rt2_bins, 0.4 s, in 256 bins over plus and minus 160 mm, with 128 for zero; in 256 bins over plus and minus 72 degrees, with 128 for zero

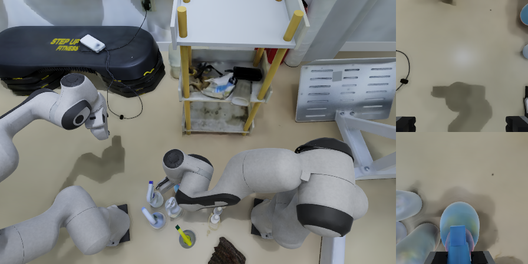R 159 41 206, 1 0 -100, 58 -82 1, 18. L 381 350 342, 0 0 -100, -98 -21 0, 78. Camera -85 -22 1148, 45 -3 -89, -4 -100 1

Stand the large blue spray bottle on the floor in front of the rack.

0 127 128 134 128 128 128 255 128 128 128 128 128 128 0
